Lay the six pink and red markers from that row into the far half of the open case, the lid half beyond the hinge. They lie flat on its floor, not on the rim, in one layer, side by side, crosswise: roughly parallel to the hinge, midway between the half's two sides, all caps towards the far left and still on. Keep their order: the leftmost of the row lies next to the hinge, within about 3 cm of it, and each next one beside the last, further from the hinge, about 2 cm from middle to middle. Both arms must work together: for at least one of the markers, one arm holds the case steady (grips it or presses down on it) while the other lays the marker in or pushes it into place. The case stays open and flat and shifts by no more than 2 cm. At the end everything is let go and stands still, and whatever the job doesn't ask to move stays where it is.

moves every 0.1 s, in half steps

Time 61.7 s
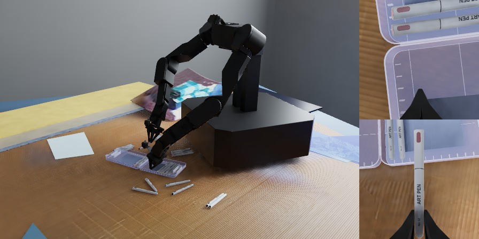C520 R457708714472584454414499550011e477605781 L463721658461590518553506585000e541629642

R421480458501498506490 L513510500
R434478458499498507490 L513510500
R436484462 L513510500
R435492463500498503490 L513512500
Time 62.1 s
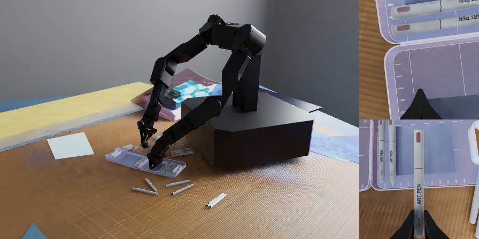C520 R448707706474584453412498547011e475604772 L463721658461590518553506585000e541629642

R422488453501498506490 L513510500
R434484468501502506490 L513510500
R443490478501502506490 L513510500
R456500478 L513510500
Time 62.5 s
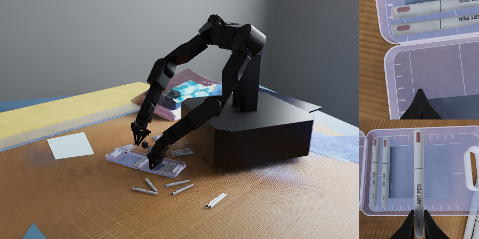C520 R439706699474584452410497544011e475604762 L463721658461590518553506585000e541629642

R457500489502504504490 L513510500
R485510490502502501490 L513510500
R499520502503500500490 L513510500
R503526502504500498490 L513510500
